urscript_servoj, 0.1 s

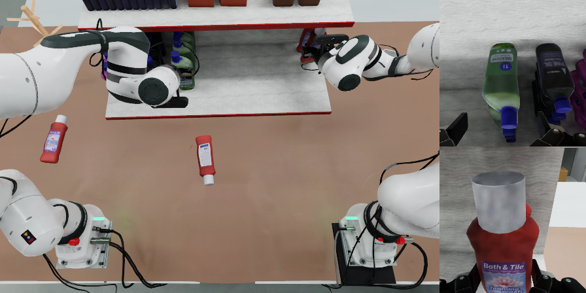R joints -26 35 37 -113 -158 151 143, 725 -391 143, 88 6 -47, 7 -100 1, 65. L joints -46 1 6 -133 75 152 77, 514 181 253, 71 2 -70, -2 100 1, 88. Camera -94 15 1044, 36 0 -93, 0 -100 0
servoj([-0.4503, 0.6061, 0.6508, -1.9800, -2.7513, 2.6416, 2.4995]) # right
rq_move(68) # right
servoj([-0.7959, 0.0098, 0.1104, -2.3285, 1.3163, 2.6532, 1.3367]) # left
rq_move(2) # left

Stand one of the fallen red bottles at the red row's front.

servoj([-0.4649, 0.6288, 0.6633, -1.9622, -2.7496, 2.6477, 2.4830]) # right
rq_move(183) # right
servoj([-0.7957, 0.0085, 0.1106, -2.3306, 1.3186, 2.6534, 1.3338]) # left
rq_move(0) # left
